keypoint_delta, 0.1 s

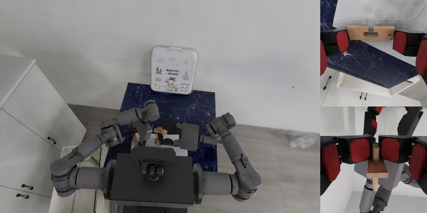R -15 1181 542, -98 5 19, -19 5 -98, 1. L -177 1309 512, -28 95 -15, 42 -1 -91, 70. Camera 1333, 1 84 54, 100 -1 0

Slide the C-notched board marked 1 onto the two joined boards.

R500500500499500496501500504 L500501500513500471486501530
